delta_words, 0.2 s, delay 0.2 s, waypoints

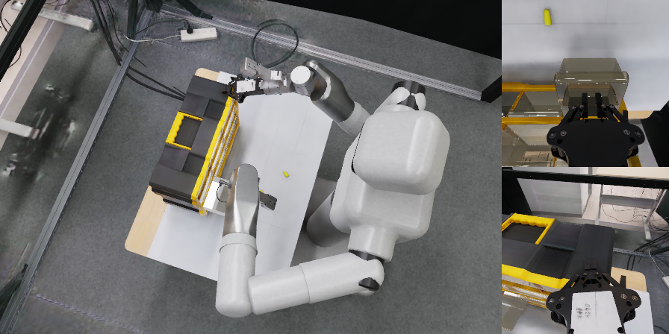R -88 1113 584, -95 31 5, 5 -1 100, 0. L -70 1302 279, -17 98 6, -30 0 -95, 12. Camera 1438, 0 96 28, 100 0 0

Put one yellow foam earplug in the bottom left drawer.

R right 1 down 6 tipright 1 L right 80 down 30 away 23 cw 1 open 20
